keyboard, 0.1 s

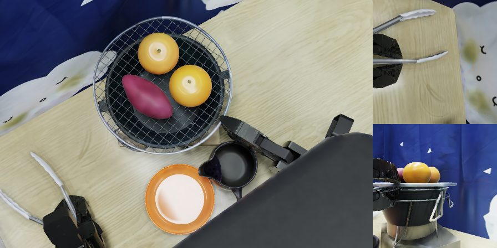R 70 832 135, -85 2 53, 2 100 -1, 7. L -253 990 -14, -37 73 57, 88 9 46, 9. Camera 1007, 0 99 16, 100 0 0

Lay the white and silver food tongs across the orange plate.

R> x7 L> r2 x9
